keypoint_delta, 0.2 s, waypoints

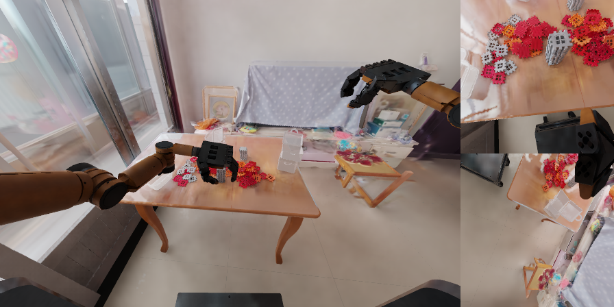R 516 187 650, -12 93 34, -39 27 -88, 69, tips -95 -70 153, -115 -140 155, -92 -159 153, -37 -91 42, -19 -109 35. L -36 530 526, 0 100 0, 87 0 50, 69, tips -95 70 152, -116 141 154, -91 160 153, -37 91 42, -18 109 35. Base. Head 0 36. Camera 685, 0 58 81, 100 0 0

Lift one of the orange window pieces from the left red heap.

R500500500498502496502499504t500500500i501501500m500500500r500500500l500500499 L500500500496500497504500502t500500500m501499500l500500500 B510502501 E500500
